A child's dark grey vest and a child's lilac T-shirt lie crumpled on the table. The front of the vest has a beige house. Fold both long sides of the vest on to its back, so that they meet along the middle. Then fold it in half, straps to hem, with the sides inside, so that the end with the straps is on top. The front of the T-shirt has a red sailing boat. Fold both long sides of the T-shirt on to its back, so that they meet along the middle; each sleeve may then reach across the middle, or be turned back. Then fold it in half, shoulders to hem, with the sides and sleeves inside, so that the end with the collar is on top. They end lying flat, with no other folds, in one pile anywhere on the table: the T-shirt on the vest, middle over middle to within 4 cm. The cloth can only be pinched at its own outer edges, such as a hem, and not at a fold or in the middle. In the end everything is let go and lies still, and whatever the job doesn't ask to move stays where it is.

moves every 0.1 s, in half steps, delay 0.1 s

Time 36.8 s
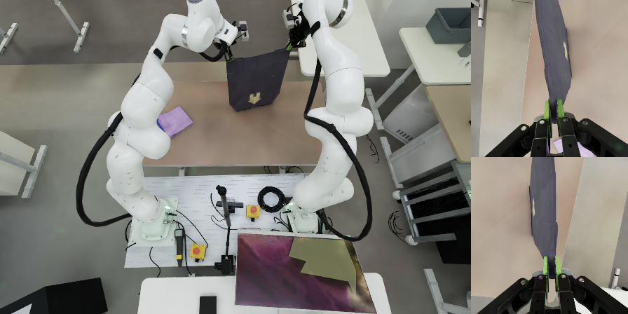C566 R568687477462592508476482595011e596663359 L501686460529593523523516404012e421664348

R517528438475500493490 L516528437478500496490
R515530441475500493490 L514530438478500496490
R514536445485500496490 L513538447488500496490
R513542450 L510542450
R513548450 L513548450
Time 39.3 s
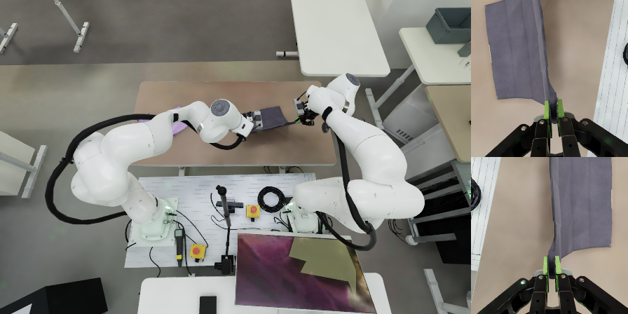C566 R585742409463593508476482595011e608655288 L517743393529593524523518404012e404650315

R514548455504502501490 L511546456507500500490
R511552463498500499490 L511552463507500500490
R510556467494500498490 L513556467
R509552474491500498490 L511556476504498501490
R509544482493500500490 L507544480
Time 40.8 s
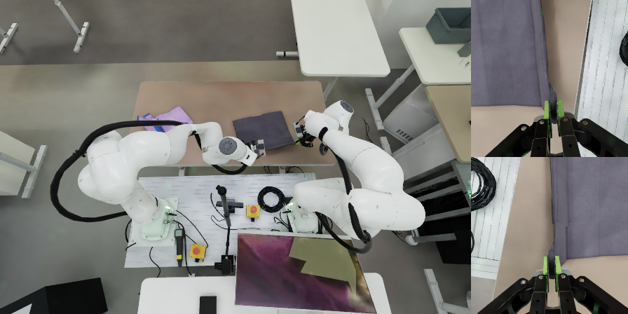C566 R589767392464593501476489597011e608657282 L521767376527591531522526406012e410651317

R503506500 L504508498
R503504502 L503502502
L503500502
hold
hold
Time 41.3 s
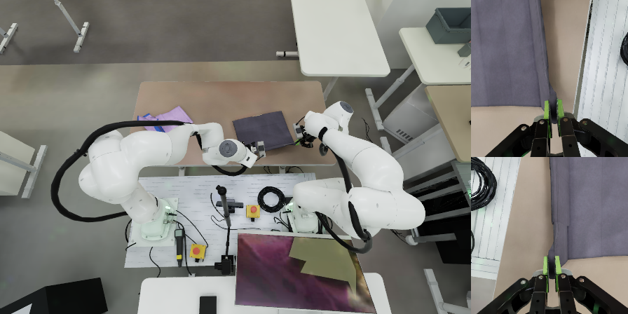C566 R589768392464593501476490597011e608657282 L521768375527591533522527406012e411651318

hold
hold
hold
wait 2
R494464521494500498490 L494472521488498499490
R494464521 L493464525485498496490
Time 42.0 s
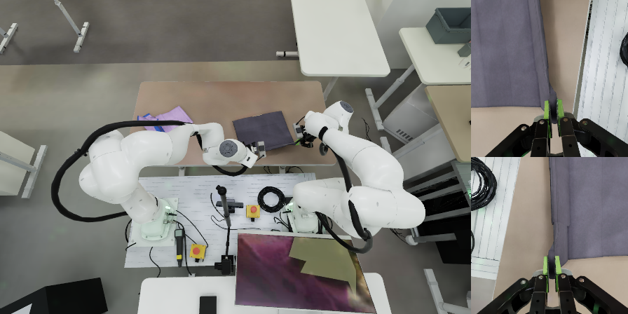C566 R589767393464593500476491597011e608656284 L522767376527591532523526406012e411651318

R490436543492500497490 L487436543475502493490
R490428550490500497490 L486428545468502493490
R484406568487500498490 L484410561460502493490
R482412577491500498490 L482412569476502495490
R482422577 L484428568491502498490
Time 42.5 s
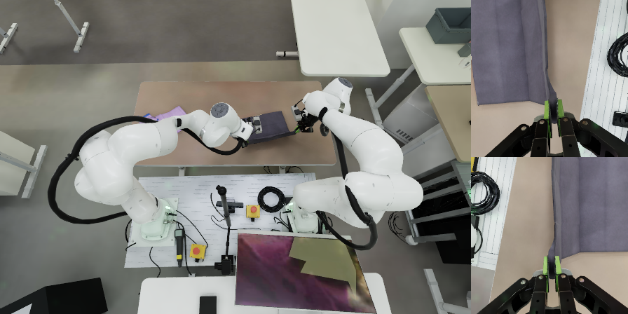C566 R586750405467594492476500597011e607653296 L518750390533594510525502403012e407650318

R478426579 L482436574
R477426583 L479436580
R478430589 L483434582
R479428587 L483438578
R479424584 L482436579
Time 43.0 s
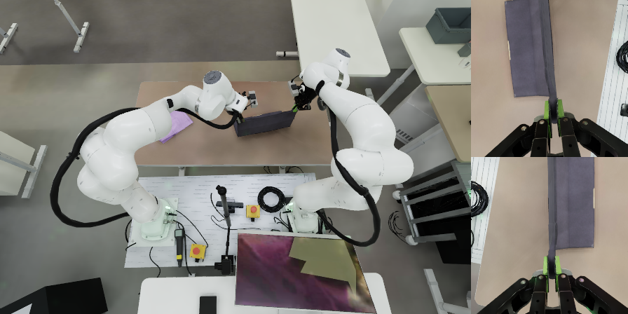C566 R581734427467594492476500597011e604650314 L513732411533594509525500403012e407651322

R479424584 L481436581
R477426586 L482434579
R477426586 L483434578
R480422583 L482432579
R480420583 L482432579
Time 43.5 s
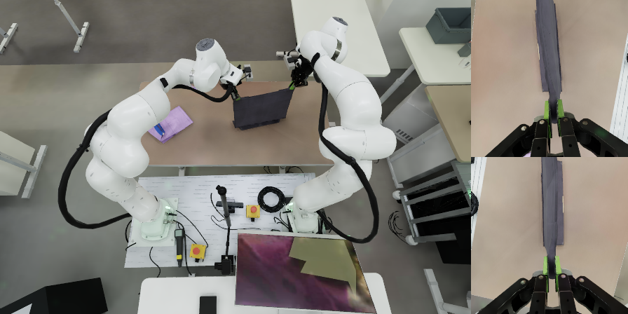C566 R574715451467594492476500597011e599653336 L507714435533594509525500403012e412654332

R484426571504500501490 L486438568504502501490
R484434561510500503490 L490442556510502503490
R487434550516500505490 L491446548512502504490
R488432549518500506490 L488444549512502504490
R487434550516500505490 L486444552514502505490
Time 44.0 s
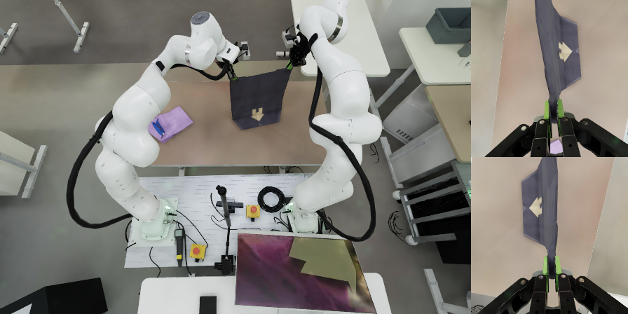C566 R571701466465594499476492597011e596658349 L504700450532594515524508403012e416658341

R486436552516500505490 L489442547514500505490
R486434552516500505490 L489442547512500504490
R488432549518500506490 L488442552513500502490
R491444538515500504490 L490454540513502502490
R491456528513500502490 L495464526512502504490
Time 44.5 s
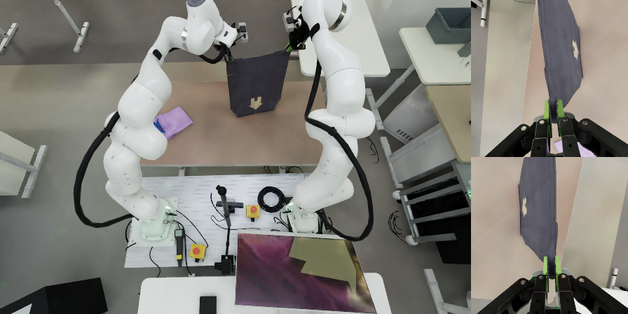C566 R568687479461591513477476594011e595662357 L500686463529592528524521405012e420663348

R492466524512500504490 L495474519512502504490
R493466522512500504490 L496476522514500505490
R497476510508500503490 L499486512509500502490
R497484500 L503496500
R500490497
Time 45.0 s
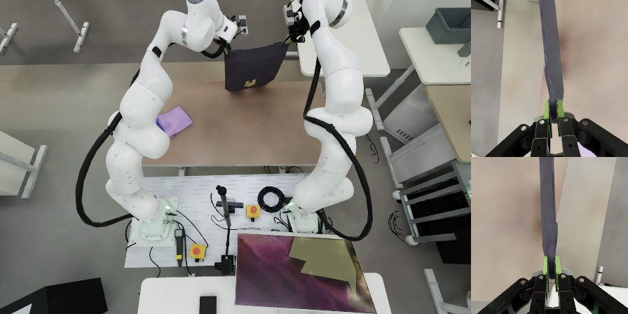C566 R566682485460589520477469592011e595664359 L499680468526589536523531408012e421664350

R500488497 L501498496
R498486496 L501496496
R498486496 L501498496
R501492496
hold
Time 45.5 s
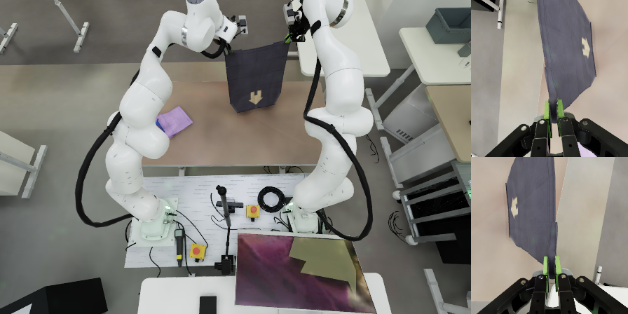C566 R566681485459589521477468592011e595663359 L499680468527589536523530408012e421664349

hold
hold
hold
hold
hold
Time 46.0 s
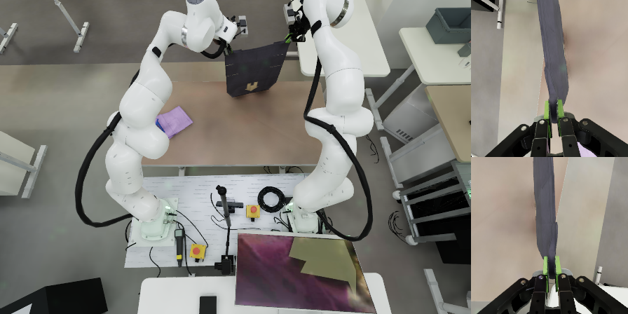C566 R566681484459589521477468592011e595663359 L499680468527589536523530408012e421664349

hold
hold
hold
hold
hold
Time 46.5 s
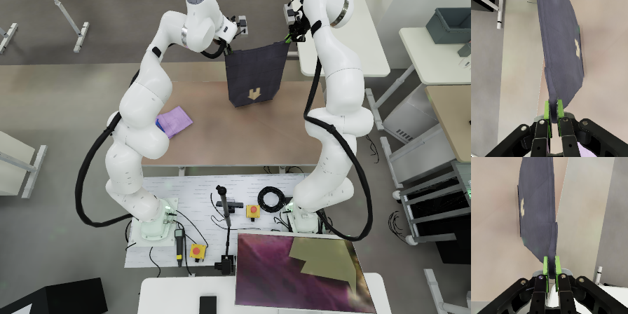C566 R566681484459589521477468592011e595663359 L499680468527589536523530407012e421664349

hold
hold
hold
hold
hold
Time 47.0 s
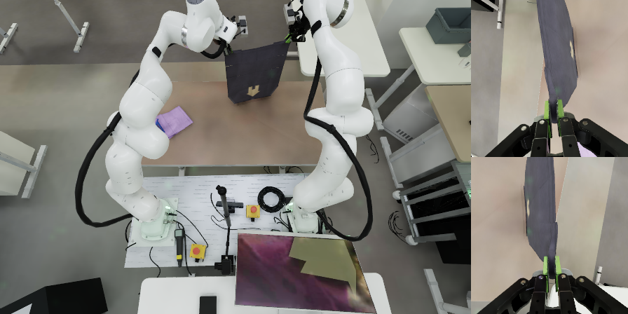C566 R566681484459589521477468592011e595663359 L499680468527589536523530408012e421664349

hold
hold
hold
hold
hold
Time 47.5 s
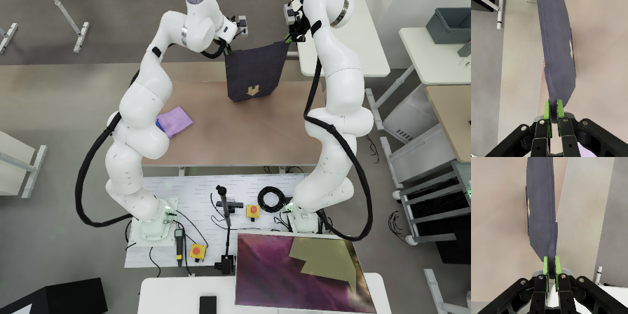C566 R566681484459589521477468592011e595663359 L499680468527589536523530408012e421664349

hold
hold
hold
hold
hold
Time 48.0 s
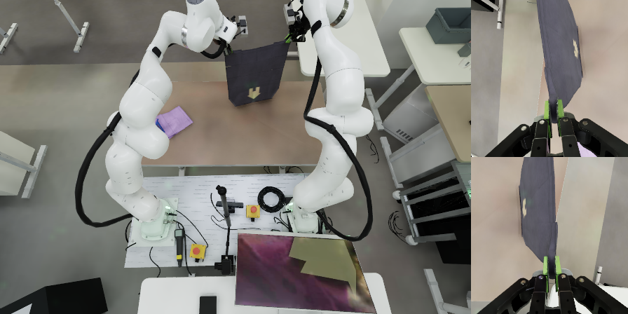C566 R566681484459589521477468592011e595663359 L499680468527589536523530408012e421664349

hold
hold
hold
hold
hold
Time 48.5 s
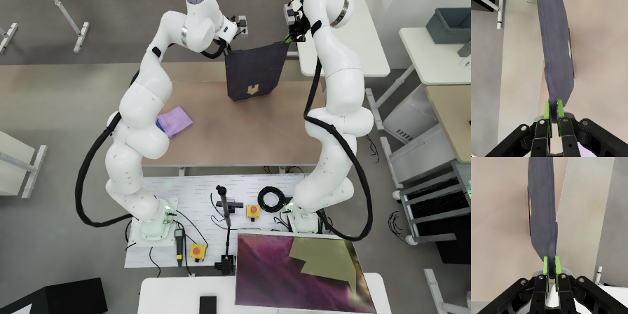C566 R566681484459589521477468592011e595663359 L499680468527589536523530408012e421664349

hold
hold
hold
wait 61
R492498527509500502490 L492496527509500504490
R486496555519500505490 L486494555520500507490
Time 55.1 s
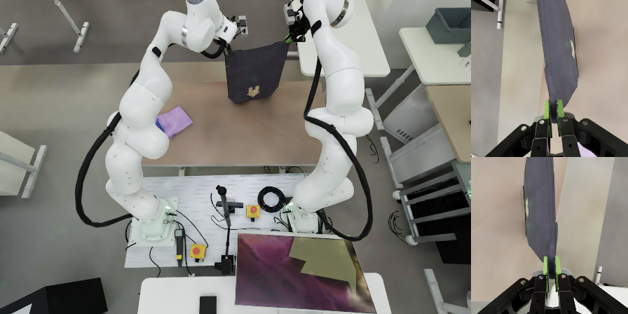C566 R566680485459589522477467592011e595663359 L499680468526589537523531408012e421664349

R484500553516500505490 L488498552516500505490
R491504531508500503490 L497502530509500502490
R502512487491500498490 L504514488491500498490
R511528458479500494490 L510530460476500495490
R512552461475498493490 L510554460470500493490
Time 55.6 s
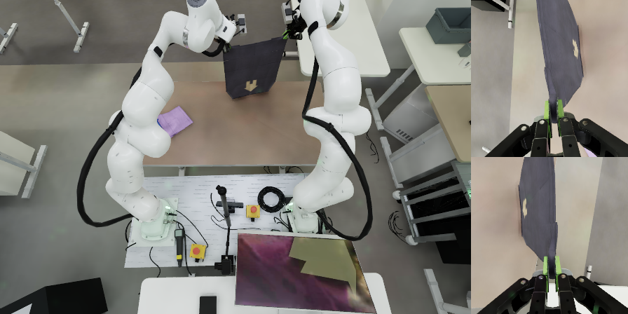C566 R565682490458587525478463590011e595665361 L498682473525588540522535409012e421665351

R506560482479500494490 L504560485473500492490
R506562479478500493490 L507562478470500493490
R509552462475500493490 L513550460469500491490
R510526454479500494490 L512526454475500493490
R512518461485500496490 L509518462479500494490
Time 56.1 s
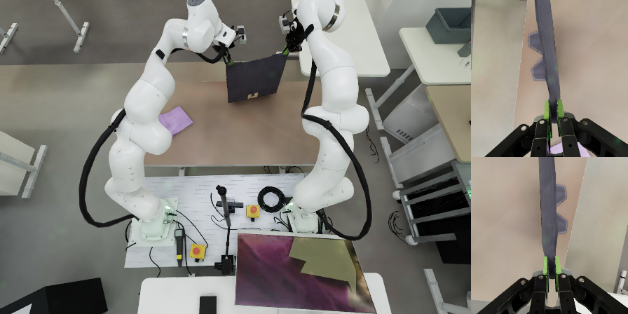C566 R567696481463593506476485596011e594666363 L500696464531594516524509403012e421667354

R508512466487500498490 L508512466487500498490
R509510464485500496490 L510510467492500497490
R512514454485500496490 L512514451
R515522444485500496490 L514522438
R515534441493500500490 L516536437
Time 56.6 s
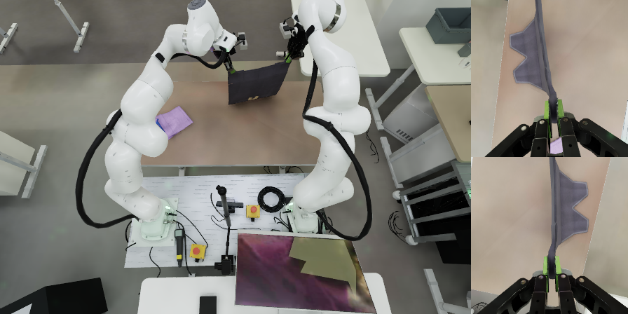C566 R570700470466594493476499597011e595664360 L503700454534594507524499403012e419663350

R512542444 L514546445
R512550448 L511552453
R512552448 L509550452
R512550451 L510546450
R513548450 L510546450
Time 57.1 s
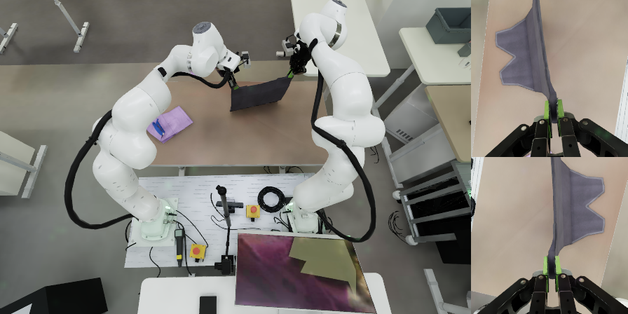C566 R573711456466594491476501597011e597655343 L506711440534594507524499403012e414656337

R515540444 L514540445
R515534441 L515534441
R514532438506500499490 L514530438506500502490
R513532440510500500490 L513530440509500504490
R513534440510500500490 L513532440510498503490
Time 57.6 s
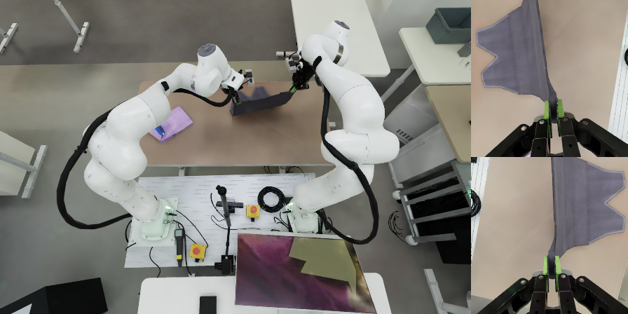C566 R577721441466594493476499597011e601651327 L510721425533594509523501403012e410653328

R513534440509500502490 L514532442509498502490
R514538445509500502490 L511538446509500502490
R516540447509500502490 L514540445509500502490
R516542447509500502490 L513542447509498502490
R514542445509500502490 L513540447509498502490
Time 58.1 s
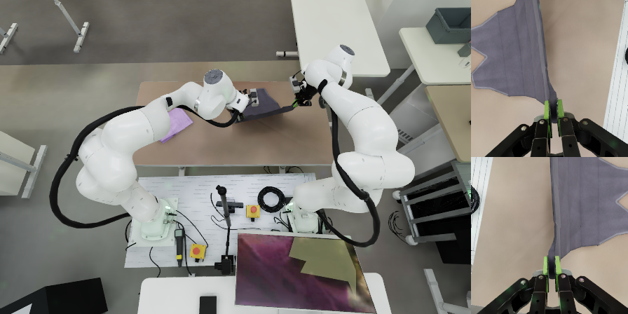C566 R580730426465594500476491597011e605650307 L513730409531594516523509403012e406650320

R514542445509500502490 L513540447509500502490
R514542445509500502490 L513540447509500502490
R517540448509500502490 L512542448509500502490
R517542448509500502490 L514540448509500502490
R516540447509502502490 L516540447509498502490
